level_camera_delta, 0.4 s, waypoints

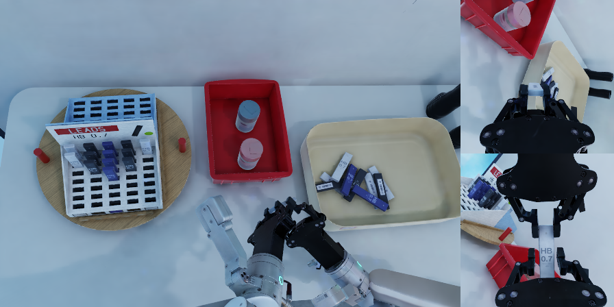R 175 707 160, -72 -23 65, 58 -71 40, 29. L 144 675 149, 26 61 75, 59 -71 38, 19. Camera 868, 9 93 36, 100 -10 0

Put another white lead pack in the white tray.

R510502491500500500502 L493493497500500500490
